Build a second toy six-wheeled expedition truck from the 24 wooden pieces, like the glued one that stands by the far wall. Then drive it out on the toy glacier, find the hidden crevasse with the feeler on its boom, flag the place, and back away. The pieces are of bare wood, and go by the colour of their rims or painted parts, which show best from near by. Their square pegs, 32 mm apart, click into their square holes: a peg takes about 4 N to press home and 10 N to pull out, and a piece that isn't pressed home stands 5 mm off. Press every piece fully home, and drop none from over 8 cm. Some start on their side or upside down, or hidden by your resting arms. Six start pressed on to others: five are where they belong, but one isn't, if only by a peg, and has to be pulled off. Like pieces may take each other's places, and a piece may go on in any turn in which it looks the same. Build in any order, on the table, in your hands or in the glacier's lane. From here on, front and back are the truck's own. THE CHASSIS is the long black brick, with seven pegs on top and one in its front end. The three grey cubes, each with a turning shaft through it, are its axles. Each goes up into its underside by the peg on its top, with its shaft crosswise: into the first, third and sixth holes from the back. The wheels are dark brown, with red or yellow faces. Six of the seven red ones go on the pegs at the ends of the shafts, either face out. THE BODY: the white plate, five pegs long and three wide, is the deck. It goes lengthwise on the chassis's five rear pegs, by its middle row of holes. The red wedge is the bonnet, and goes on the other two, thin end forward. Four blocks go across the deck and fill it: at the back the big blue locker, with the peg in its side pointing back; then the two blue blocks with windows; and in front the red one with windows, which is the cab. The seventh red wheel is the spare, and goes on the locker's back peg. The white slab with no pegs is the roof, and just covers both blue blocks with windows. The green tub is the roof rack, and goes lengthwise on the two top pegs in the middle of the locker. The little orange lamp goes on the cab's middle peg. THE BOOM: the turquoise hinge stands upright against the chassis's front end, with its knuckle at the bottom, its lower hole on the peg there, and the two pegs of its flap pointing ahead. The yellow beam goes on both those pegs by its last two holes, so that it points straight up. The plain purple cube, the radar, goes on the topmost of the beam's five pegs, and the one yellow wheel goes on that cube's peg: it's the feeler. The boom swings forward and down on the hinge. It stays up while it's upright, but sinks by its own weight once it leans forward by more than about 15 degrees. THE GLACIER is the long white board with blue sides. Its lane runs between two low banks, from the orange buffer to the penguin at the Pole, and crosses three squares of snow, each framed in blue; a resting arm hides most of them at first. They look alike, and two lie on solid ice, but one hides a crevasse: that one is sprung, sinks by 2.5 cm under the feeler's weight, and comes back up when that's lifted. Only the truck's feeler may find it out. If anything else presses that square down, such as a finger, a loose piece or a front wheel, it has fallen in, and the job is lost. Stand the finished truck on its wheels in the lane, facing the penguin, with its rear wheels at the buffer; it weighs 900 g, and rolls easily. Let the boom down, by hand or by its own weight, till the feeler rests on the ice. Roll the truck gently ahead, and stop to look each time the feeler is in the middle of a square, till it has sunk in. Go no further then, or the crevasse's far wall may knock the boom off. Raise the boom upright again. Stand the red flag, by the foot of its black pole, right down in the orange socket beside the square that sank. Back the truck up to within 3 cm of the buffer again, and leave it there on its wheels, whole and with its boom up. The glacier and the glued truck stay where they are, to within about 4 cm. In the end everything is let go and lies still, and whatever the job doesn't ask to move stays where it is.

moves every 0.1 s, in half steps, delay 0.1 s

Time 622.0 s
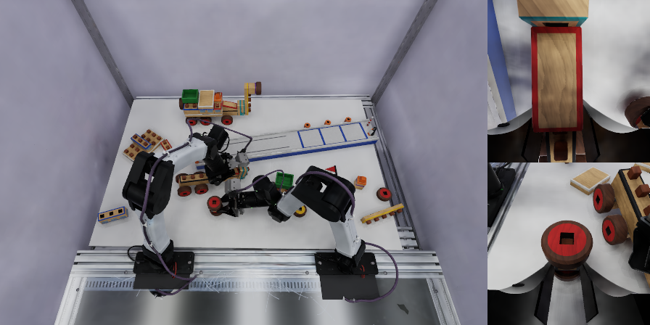C559 R467732337402518499499498600031 L467740366526596504526498403040

L501486504
L498480504
L498480504
L500482503
L502482506
L504484505
L504484505502500499461
L504484505502500499461
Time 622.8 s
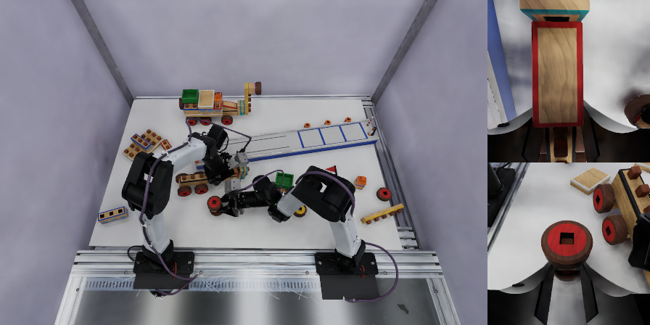C559 R467732337402518499499498600031 L467739366526596504526497404036

L504484505502500499470
L505486506504500499470
L504486509504500499470
L504490509
L503492508
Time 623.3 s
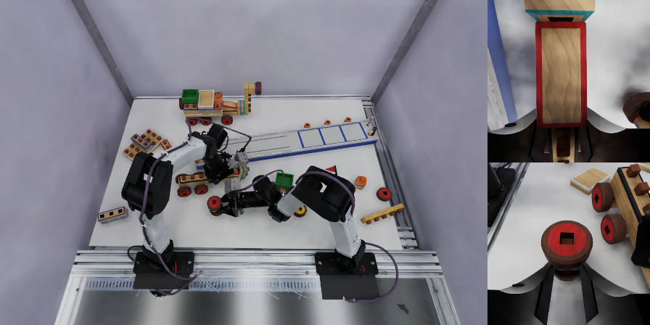C559 R467732337402518499499498600031 L467738366526597504526497404031

L502494503
hold
hold
hold
L499504498
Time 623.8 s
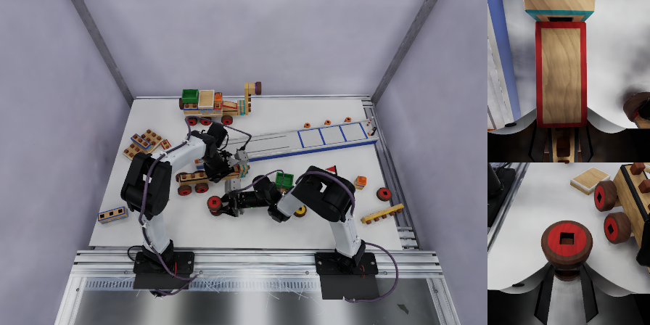C559 R467732337402518499499498600031 L467737367526596505526498404031

L497504500
L497504500
L497504500
hold
L499504498
L499504498
hold
L497504500
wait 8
L495482484493500500490
L491460472487498502490
R514488502482504503490 L486436458472486496490
R528476504462508506490 L487412452459472488490
R554454512441514511490 L487406452445450476490
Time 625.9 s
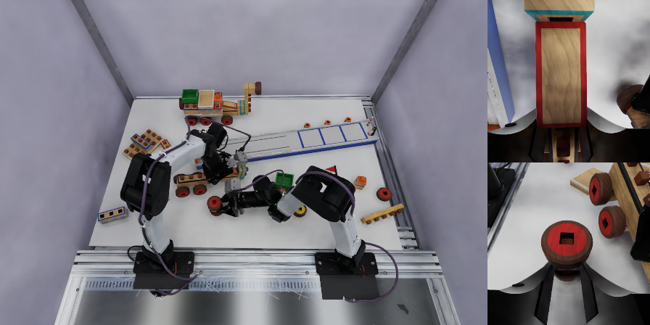C559 R467732337402518500500500600031 L466734364525597500529493404031

R576434518426518515490 L485412449433434470490
R589412516419520522490 L488426440422424466490
R590396513417522526490 L497438432414422464490
R581400512419520528490 L511444437409420461490
R575410514419520528490 L522446446405418459490
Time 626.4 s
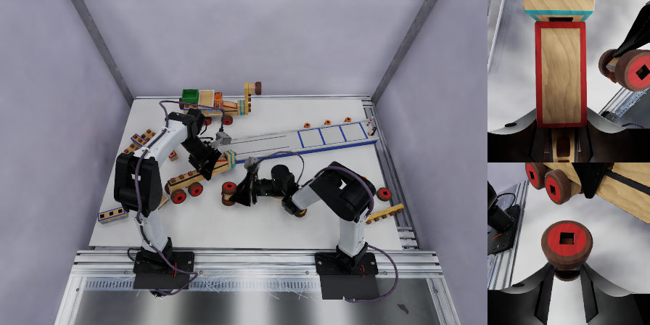C559 R481722345401512512516541590031 L461721361543589487559461429031

R541430522435516523490 L530442460405418456490
R515448526450512520490 L536434471404416454490
R478466521472502513490 L543426483405416453490
R455470523490498510490 L545422494403416450490
R461482519496498505490 L546424501399418448490
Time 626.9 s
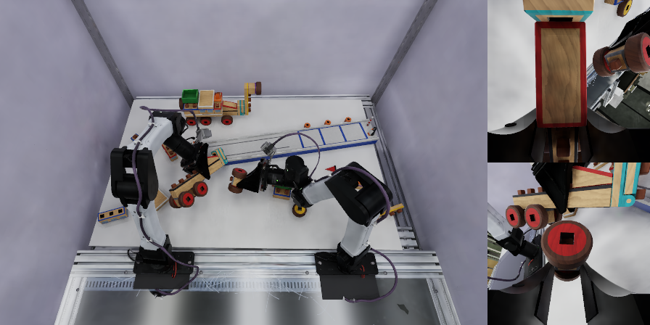C559 R486711353402505521519568571031 L461715358567571479570430485031

R477500502 L545430507395418446490
R491506492494498499490 L548440501398426446490
R495506494 L551446502405434449490
R495504494 L559454486432456458490
R495504494 L563456471455474469490
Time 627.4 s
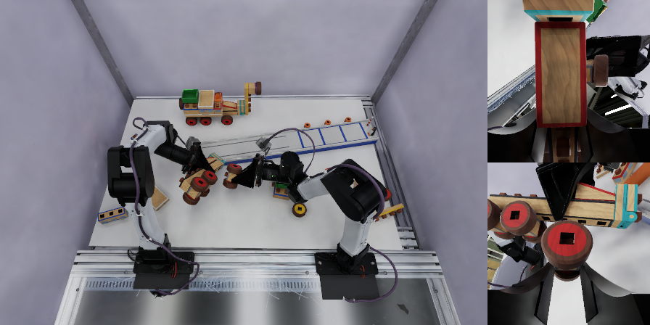C559 R483710355402503520517569571031 L467710357587547483549426547031

R496502495 L549452476477484475490
R498502497 L538448487488490477490
L522452503488490477490
L513460508486490478490
L511464504486492478490
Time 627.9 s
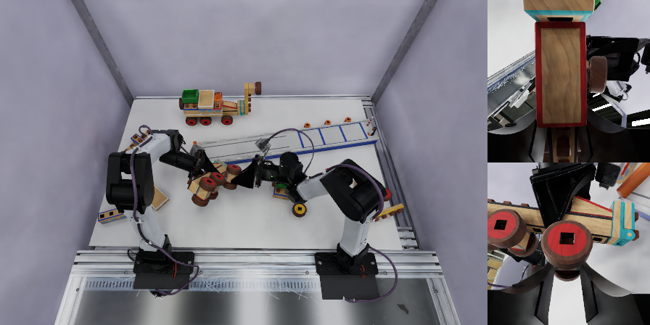C559 R482710354402504520517570570031 L472709353589543485544429556031

L511464504486492478490
L510466503487494480490
L508470501488494484490
L506476501490496487490
L504484502493496490490
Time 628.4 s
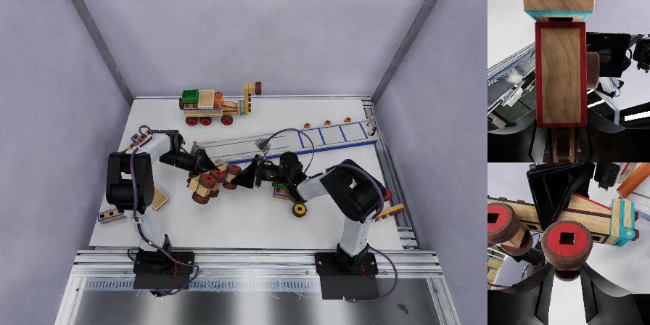C559 R482710354402504520517570570031 L473706354592537485539429559031

L502490503495498494490
L500496503
L500502503
L500504503
L500506503
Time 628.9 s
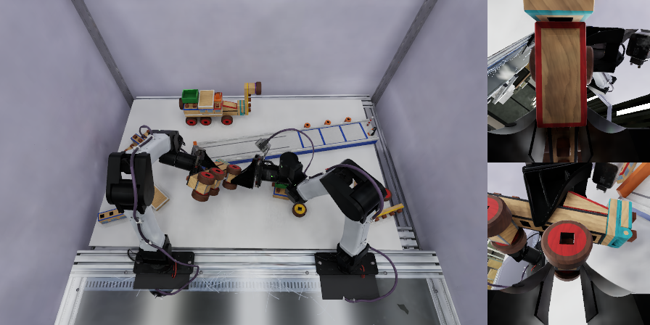C559 R482710354402504520517570570031 L474704354593533485535430562031

L500504503
L500504503
L500504503
L500502503
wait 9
R494500502497500500490
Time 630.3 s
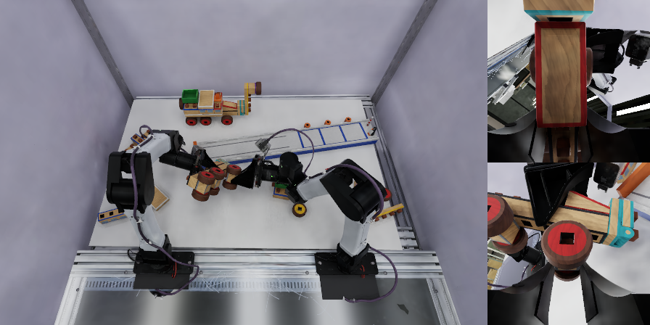C559 R482710354402504520517570570031 L474704354593533485535430562031

R485500504496498498490
R484498509497500500490 L502500496
R486492515501504502490 L504498492497502500490
R496486518502506503490 L504500492
R498478521504508505490 L503502488494504502490
R501472524506508505490 L502506486492504503490
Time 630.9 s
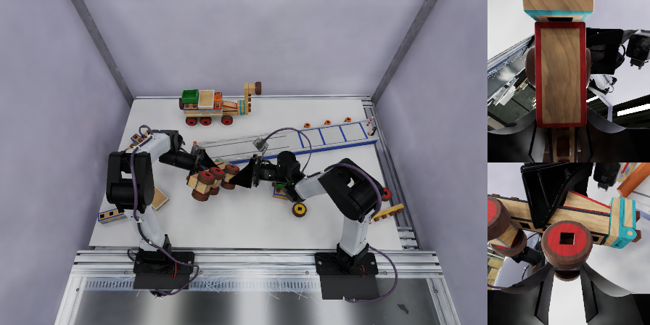C559 R481711355402505519517570569031 L474704354593533486535429562031

R501468529509510508490 L502508486494504505490
R503466530510512507490 L501512482492504506490
R502462533512512509490 L501514482490504507490
R504474529508510507490 L503508483491504504490
R505488526505508504490 L504500485491502502490
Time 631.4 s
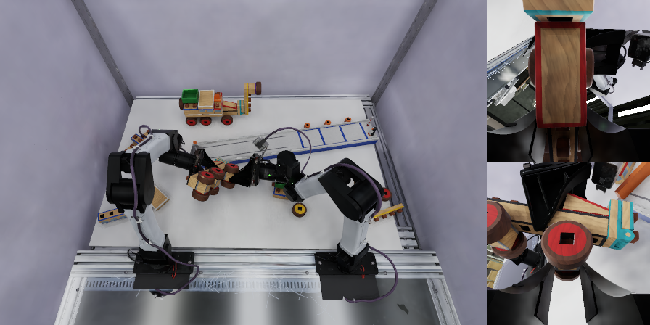C559 R481710356402505520518570569031 L473705355593534486535429561031

R507498522501508502490 L505494484490502497490
R508506521499508498490 L505492484490502497490
R509506523499510498490 L505490484489502496490
R511508524499510498490 L505488484489502496490
R507504520498518497490 L505490484489502496490
R505500516496526495490 L505490484489502496490
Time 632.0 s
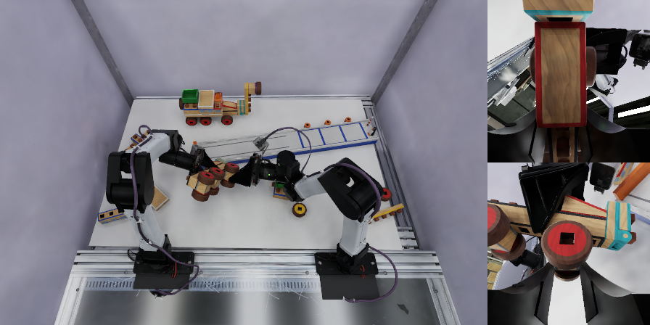C559 R480711356402505521518571568031 L473705354593534486536429561031

R504496515497534492490 L505492484489502496490
R505492514496540491490 L505492484490502497490
R507486510494542492490 L508492484490502497490
R506482508495542494490 L508494484490502497490
R505482506496536495490 L509492486492502496490
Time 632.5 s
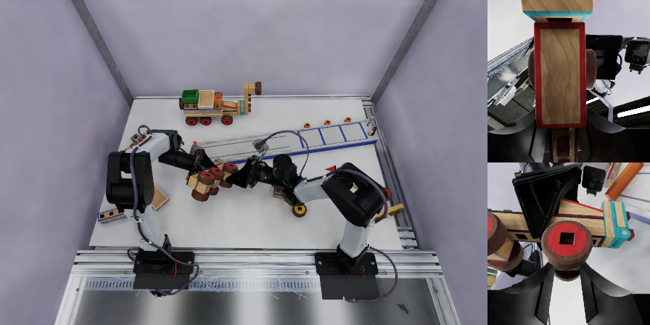C559 R479710356406510534530571564031 L473705354593534486535430562031

R504480505498530497490 L511492484492502496490
R501478502499524498490 L512492486492502496490
R504478502500518500490 L512492486492502496490
R502476503504514502490 L514490485492504496490
R500472503506510505490 L514488482491504494490
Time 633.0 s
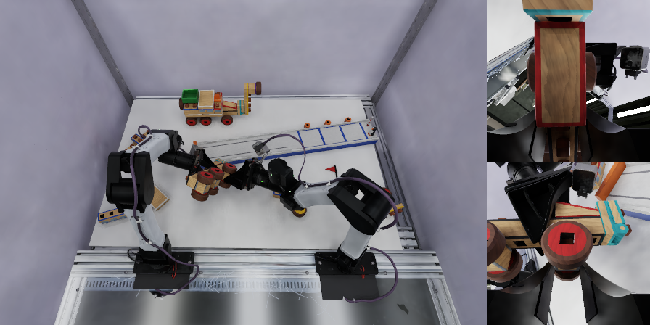C559 R478710355412515544541571557031 L473705354593534486535430562031

R500476507509502508490 L514488482491504494490
R503478510510494510490 L515488484491504494490
R503478510510494510490 L515488484491504494490
R503476510510494510490 L515488484492504493490
R500476507509496508490 L514488485492502493490
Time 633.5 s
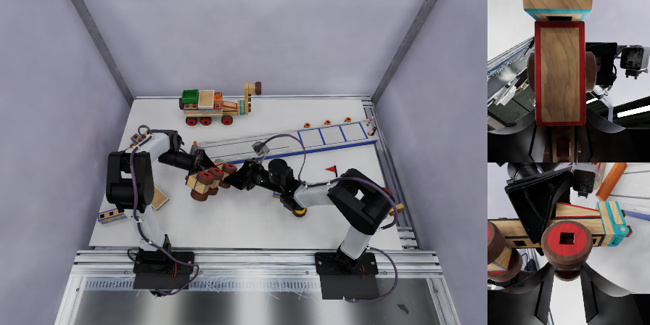C559 R478710355411514543540571558031 L473705354593534485536430562031

R502476509509498508490 L512490489492502493490
R500478510508500507490 L510492490494502495490
R501478512508502507490 L510492490494502495490
R500480510508502507490 L510492490494502495490
R501480512508502507490 L510492490494502495490
R502484509506502505490 L505494494495500496490
R504488505505502504490 L502496496
R506494501502500503490 L497500500498500497490
R506498498501500502490 L495502504499500498490
R509502496500500500490 L492502506
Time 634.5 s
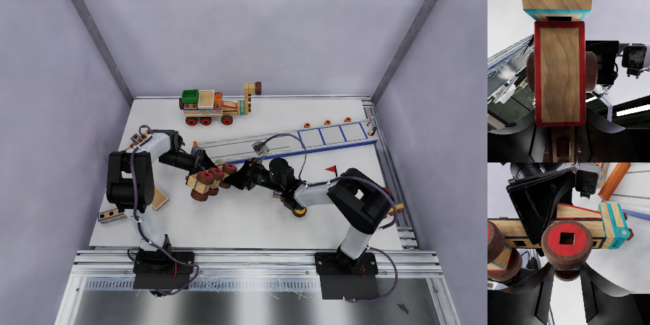C559 R478710355410514542538572558031 L473704354593534485536430562031

R508500497 L492502506
R508500497 L492502506
R508500497 L492502506
R508500497 L492502506
R508500497 L492502506
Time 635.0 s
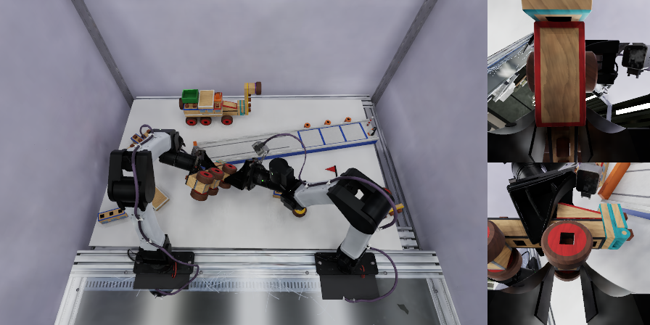C559 R478710355410514541538572558031 L473705354593533483536431563031

R508500497 L492502506
R508500497 L494502505
R508500497 L495500504
R508498497 L495500504
R506500498 L496500505
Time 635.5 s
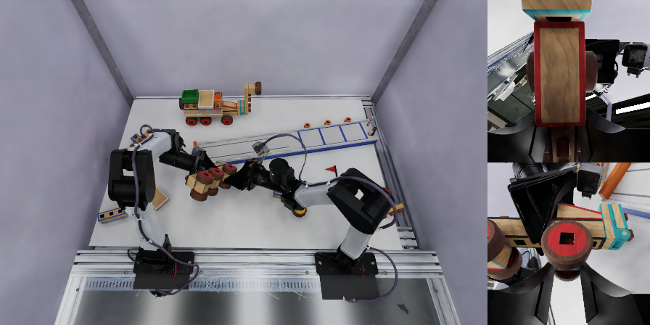C559 R478710355410514541538572558031 L473705353593532483536431563031

R506500498 L496500505
R504500499 L495502506
R504500499 L495502506
R502500499 L497502502
R499502498 L498504501500500500490
R499502498500500500516
R500502500500500500516
R501500502500500500515
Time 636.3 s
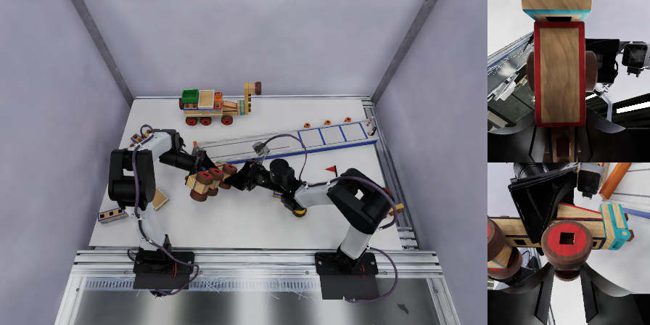C559 R478710354410513541537572558037 L473705353593532483536431562031

hold
R498498504
R498498504
R498498504
R506494501
R513492500
R523488498
R534484495
R557474490
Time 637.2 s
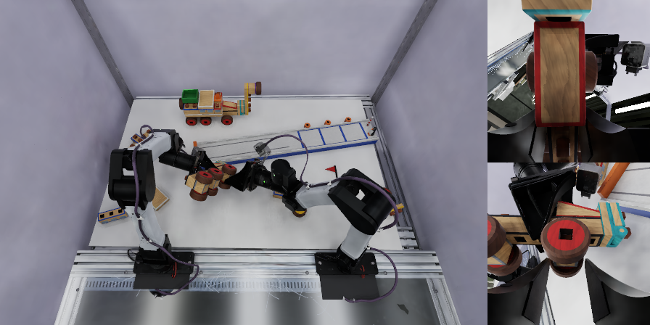C559 R480710354410513542538572558045 L473705353593532483535431563031

R576470486
R578482474495496496500 L492504503521510505490
R567494466491494492500 L485508506541518512490
R556500448487492490500 L476510515563530518490
R559502439487492490500 L469514518574536522490
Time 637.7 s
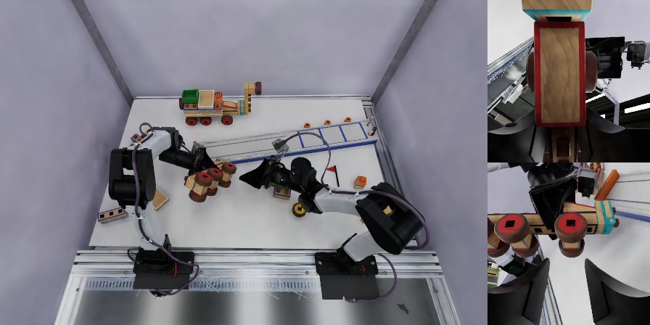C559 R493702352411510544537572559045 L472705355592535483538425553031

R558494444492496493500 L464518522582544526490
R550488453498498497500 L462526523585550531490
R529504471496498495500 L465534523585556534490
R514522485492498493500 L469538525587560537490
R505532494490498493500 L479540528586562539490
